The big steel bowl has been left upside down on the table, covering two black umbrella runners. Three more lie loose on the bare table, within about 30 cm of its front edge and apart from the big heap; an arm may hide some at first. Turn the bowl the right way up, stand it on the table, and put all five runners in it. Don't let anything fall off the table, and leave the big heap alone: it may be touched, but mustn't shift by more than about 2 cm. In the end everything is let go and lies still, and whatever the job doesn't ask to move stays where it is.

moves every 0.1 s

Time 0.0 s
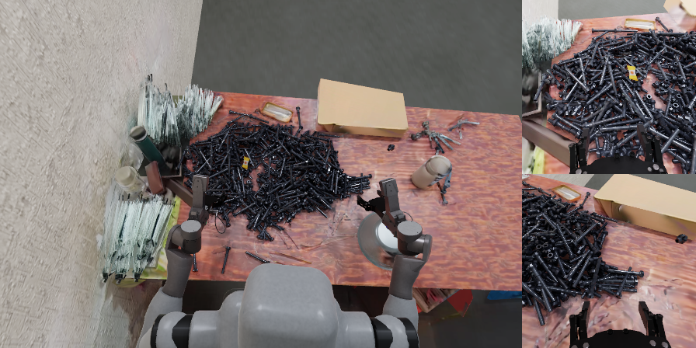C564 R600775367482560578597497525070e597762242 L458774370516558580598496483071e424762247

R501501500500500500486
R503502500500500500486
R504503499499500500491
R505503499
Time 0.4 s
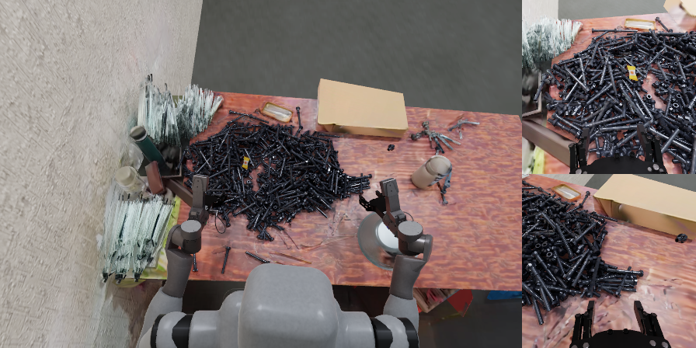C564 R600776367482560578597497525057e597762242 L458774370516558580598496483071e424762247

R504503499
R504503499
R504504499
R505504499
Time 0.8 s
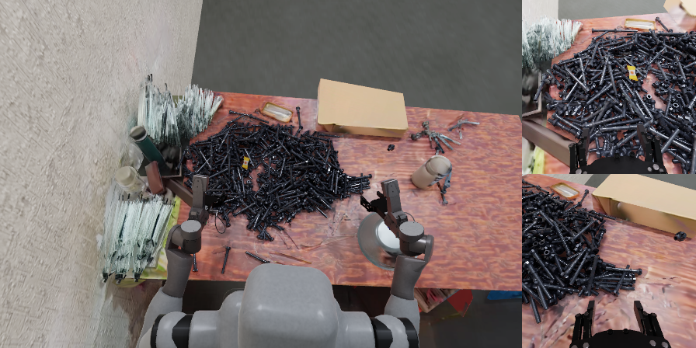C564 R602777367482560578597497525056e598762242 L458774370516558580598496483071e424762247

R505503499499500499500
R505503499
R504504500
R504504499
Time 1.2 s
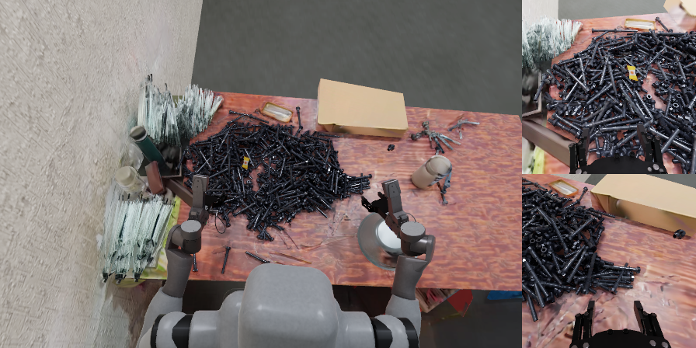C564 R603778367482561577597497525056e599762242 L458774370516558580598496483071e424762247

R505503499
R505503499
R505503499
R504503499499500499500
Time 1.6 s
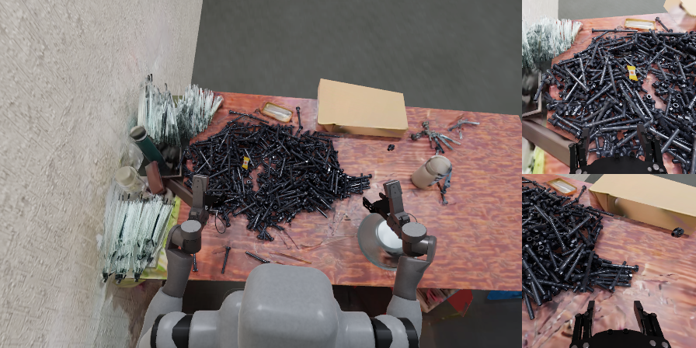C564 R604779366483561577597496525056e599761241 L458774370516558580598496483071e424762247

R504504499
R504504499
R504504499
R505503499
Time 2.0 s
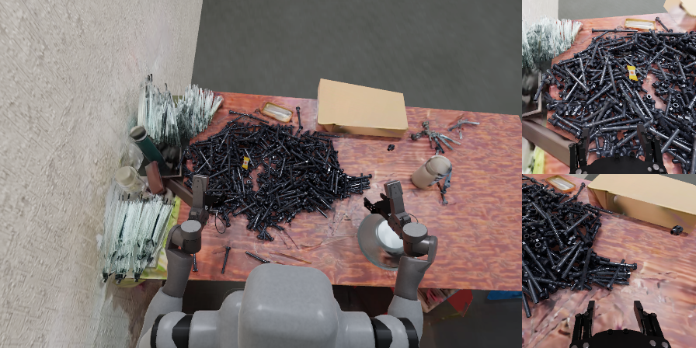C564 R606780366483562577597496525056e599761241 L458774370516558580598496483071e424762247

R505503499
R504504499499501500500
R504504499
R505503499
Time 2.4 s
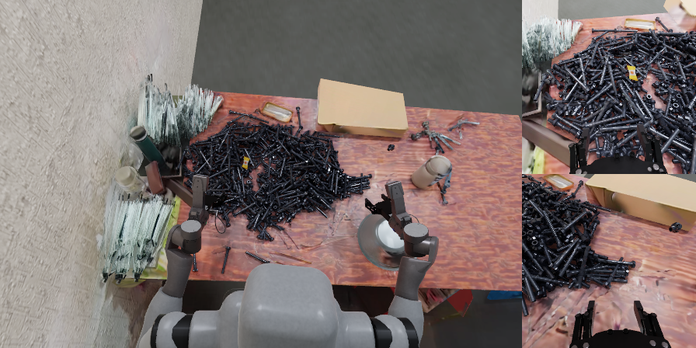C564 R607781366483562576597496524056e600761241 L458774370516558580598496483071e424762247

R505503499
R505503499499500499500
R504504499
R504504499
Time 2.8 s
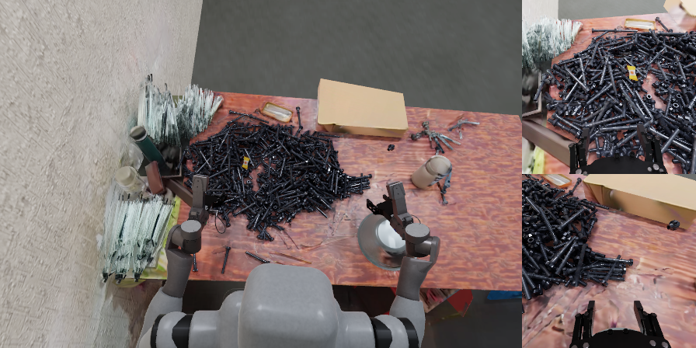C564 R608782366484563576597495524056e600761241 L458774370516558580598496483071e424762247

R504504499
R505503499499501500500
R505503499
R504503499
